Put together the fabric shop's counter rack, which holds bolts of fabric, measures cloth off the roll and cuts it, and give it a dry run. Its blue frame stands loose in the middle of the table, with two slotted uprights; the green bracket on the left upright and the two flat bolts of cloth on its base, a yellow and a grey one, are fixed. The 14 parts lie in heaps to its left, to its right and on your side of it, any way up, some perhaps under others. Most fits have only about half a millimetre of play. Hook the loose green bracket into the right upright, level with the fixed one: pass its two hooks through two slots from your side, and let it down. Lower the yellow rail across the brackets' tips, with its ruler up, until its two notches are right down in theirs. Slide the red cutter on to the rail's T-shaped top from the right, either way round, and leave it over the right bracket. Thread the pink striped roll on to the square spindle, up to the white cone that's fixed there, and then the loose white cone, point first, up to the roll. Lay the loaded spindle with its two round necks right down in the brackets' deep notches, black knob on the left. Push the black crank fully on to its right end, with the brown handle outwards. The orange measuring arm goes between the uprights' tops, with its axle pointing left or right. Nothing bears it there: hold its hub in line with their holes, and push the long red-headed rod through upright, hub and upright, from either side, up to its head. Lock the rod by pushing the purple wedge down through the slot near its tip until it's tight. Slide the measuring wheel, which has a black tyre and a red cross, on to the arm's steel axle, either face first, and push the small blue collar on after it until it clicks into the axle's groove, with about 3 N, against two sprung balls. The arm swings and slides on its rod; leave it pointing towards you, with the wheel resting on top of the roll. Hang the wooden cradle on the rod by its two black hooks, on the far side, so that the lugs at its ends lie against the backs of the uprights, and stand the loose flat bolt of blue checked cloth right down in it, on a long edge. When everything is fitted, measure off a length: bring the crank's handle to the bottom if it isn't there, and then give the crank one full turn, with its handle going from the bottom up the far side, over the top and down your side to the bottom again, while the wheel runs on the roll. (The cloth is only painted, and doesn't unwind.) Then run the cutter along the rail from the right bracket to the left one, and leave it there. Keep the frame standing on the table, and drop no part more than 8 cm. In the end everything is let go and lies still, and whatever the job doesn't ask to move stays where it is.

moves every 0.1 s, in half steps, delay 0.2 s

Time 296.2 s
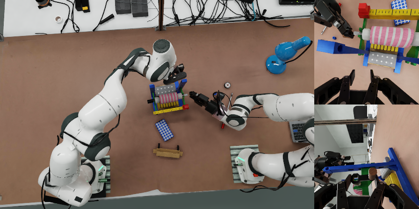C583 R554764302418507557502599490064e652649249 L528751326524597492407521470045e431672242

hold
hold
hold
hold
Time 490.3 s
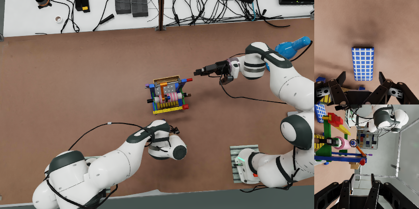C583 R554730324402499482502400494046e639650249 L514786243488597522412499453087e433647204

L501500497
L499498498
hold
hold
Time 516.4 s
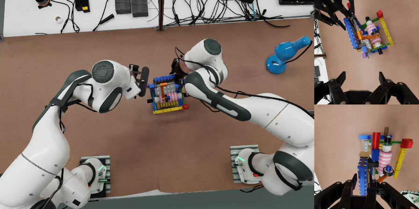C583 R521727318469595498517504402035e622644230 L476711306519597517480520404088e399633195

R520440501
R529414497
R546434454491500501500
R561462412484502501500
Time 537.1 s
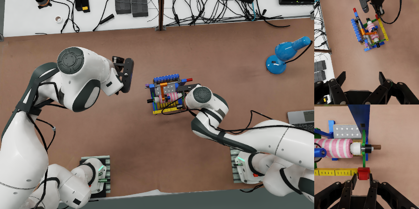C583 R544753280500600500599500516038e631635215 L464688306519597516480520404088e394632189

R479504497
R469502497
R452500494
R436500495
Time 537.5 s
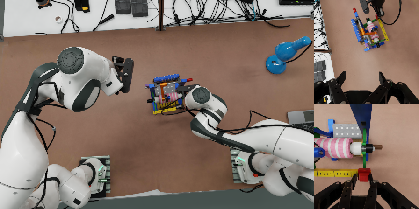C583 R543755279500600500599500517038e630635215 L464688306519597516480520404088e394632189

R423500494
R415502493
R413502494499506496500
R413502494499506496500
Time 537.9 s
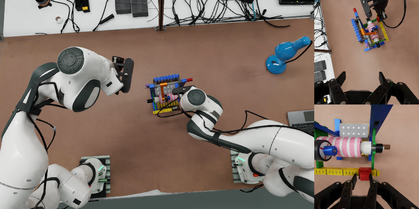C583 R536755278498600501598502518038e627637217 L464688306519597517480520404088e394632189

R416502494499506496500
R418500498501506494500
R421500498500506493500
R421500501502504492500
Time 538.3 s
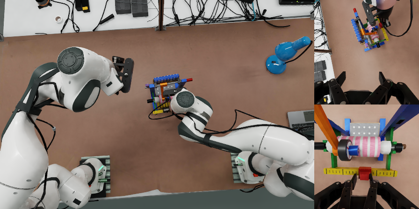C583 R523755275497600500598503518038e621640219 L464688306519597517480520404088e394632189

R421500501502504492500
R420500504503504493500
R427502506504506492500
R435502508504506492500
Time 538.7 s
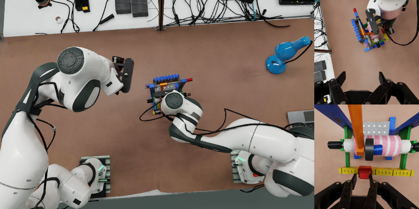C583 R512755272496600498598504518038e614644222 L464688306519597517480520404088e394632189

R446502510506506491500
R457500512504504492500
R469500514505504494500
R476498514505504494500
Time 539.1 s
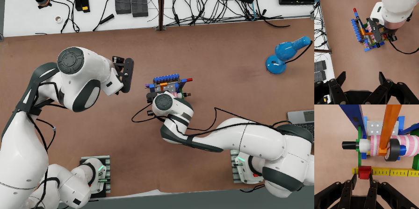C583 R503755271497600498598504518038e609648224 L464688306519597517480520404088e394632189

R486498515507506493500
R495498513506506491500
R499498513506506491500
R500498514504506492500
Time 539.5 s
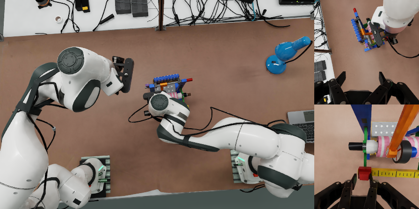C583 R499755271496600498598504518038e606650224 L464688306519597517480520404088e394632189

R501498516505506494500
R501498516505506494500
R501500512505504494500
R500500507
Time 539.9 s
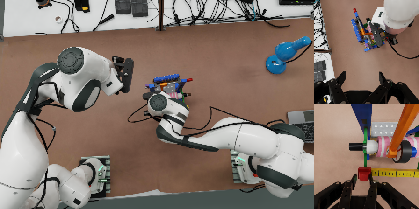C583 R499755271497600498598503517038e606651225 L464688306519597517480520404088e394632189

R499500503
R499500503
hold
hold
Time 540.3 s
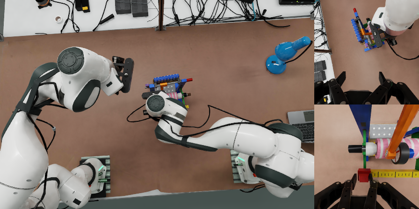C583 R498755272500600501599500516038e604652225 L464688306519597517480520404088e394632189

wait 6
R502484499
R500470500
R500442500
R502420499
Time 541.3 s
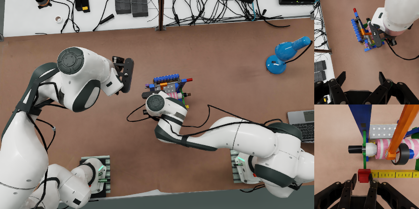C583 R498755273500600501599500516038e605652225 L464688306519597517480520404088e394632189

R536402478
R568394458
R591402445
R604412436
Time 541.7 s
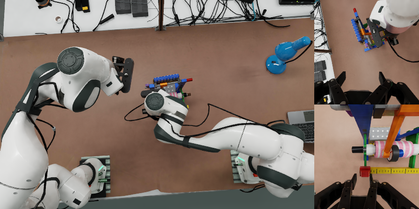C583 R499745272500600501599500516038e607650224 L464688306519597517480520404088e394632189

R601432438
R589450442
R573466450495502503500
R557476456492502503500
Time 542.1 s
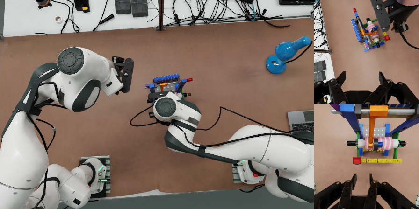C583 R508733268501600503599498517038e616642218 L464688306519597517480520404088e394632189

R540488466492504503500
R525496473491504504500
R514500478492504506500
R510502479492504506500
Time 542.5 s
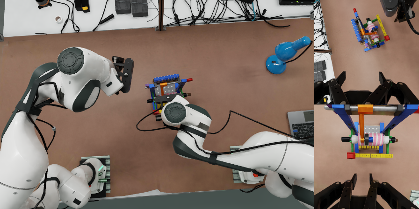C583 R517727263502600504599497517038e624637213 L464688306519597517480520404088e394632189

R508500480492502506500
R506498481492502506500
R507496485495502506500
R504496492
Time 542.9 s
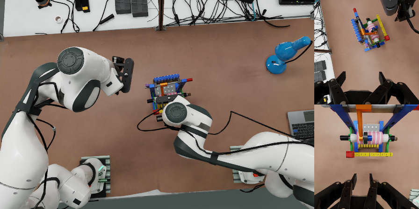C583 R517728262502600503599498516038e625637213 L464688306519597517480520404088e394632189

R502498496
hold
hold
R495502503
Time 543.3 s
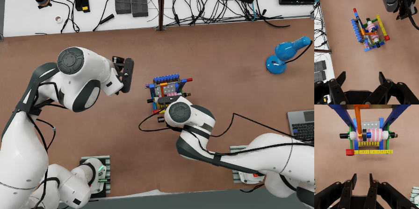C583 R518727260500600501599500514038e627636211 L464688306519597517480520404088e394632189

R495502503
R495502503
R495502503
R497502502
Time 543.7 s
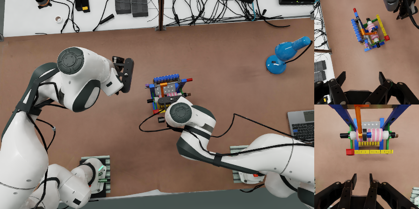C583 R519727260499600501599500515038e627635211 L464688306519597517480520404088e394632189

R497502502
R496502501
R496502501
R496502501
R496502501
R496500501
R496500501
R496500501
R496500501
R496498501
R496498501
hold
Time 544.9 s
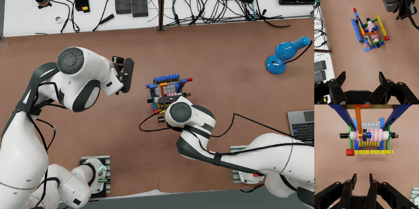C583 R519728261500600501599500515038e627636211 L464688306519597517480520404088e394632189

hold
hold
hold
hold
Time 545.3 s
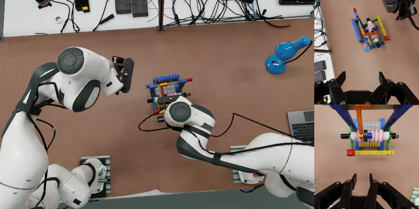C583 R518727261499600501599501515038e627636212 L464688306519597517480520404088e394632189

done
